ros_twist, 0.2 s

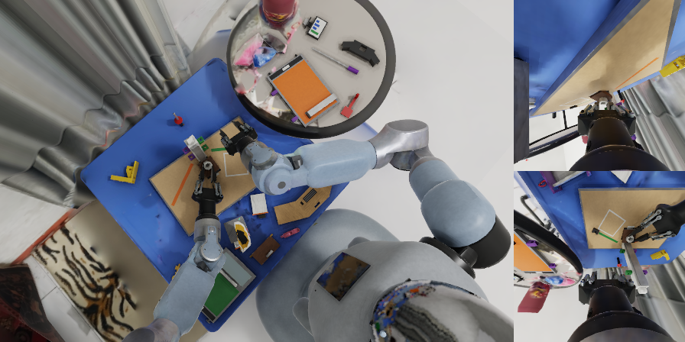R 532 -113 176, 69 -13 -71, 19 98 0, 39. L 517 5 48, 67 -63 -38, 74 59 32, 26. Camera 267 52 1304, 10 -11 -99, -73 -69 0

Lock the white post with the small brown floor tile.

right_twist: {linear: {x: 0.000, y: 0.000, z: 0.000}, angular: {x: 0.00, y: 0.00, z: 0.00}}
right_gripper: {position: 0.039}
left_twist: {linear: {x: 0.002, y: 0.003, z: -0.001}, angular: {x: -0.01, y: 0.00, z: 0.00}}
left_gripper: {position: 0.000}
